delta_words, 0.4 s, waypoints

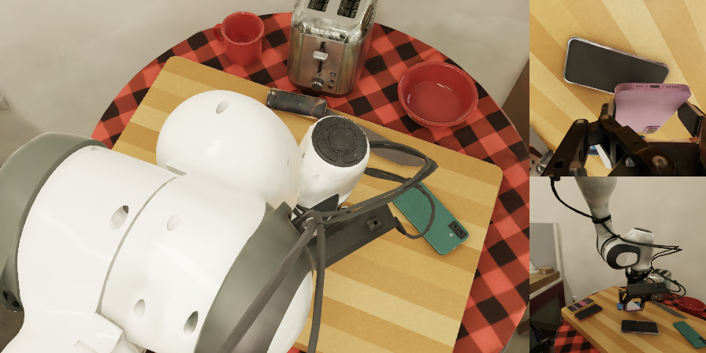R 58 989 458, -9 99 14, -86 0 -52, 71. Camera 1146, 0 88 48, 100 0 0

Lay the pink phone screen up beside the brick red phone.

R left 54 up 31 near 10 tipnear 24 cw 19 tipright 10 close 40
